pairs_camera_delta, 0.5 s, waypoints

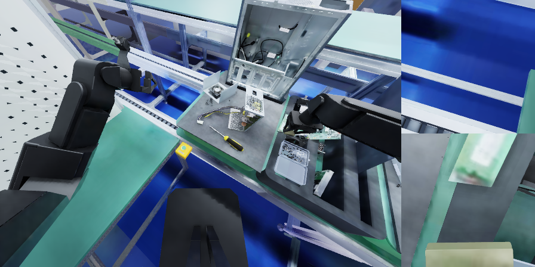R 400 -12 501, 1 46 89, 97 20 -11, 41. L -221 -201 435, 20 -32 93, 96 23 -13, 93. Base. Camera 485, 0 -51 -86

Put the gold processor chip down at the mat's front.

R: position x=-81 y=+31 z=-50 rotation rx=+4.6 ry=+0.3 rz=-4.5 grip=-19 | L: rotation rx=+0.2 ry=+0.0 rz=-0.4 grip=+1 | base forward=+0 left=+0 turn_left=-0.1
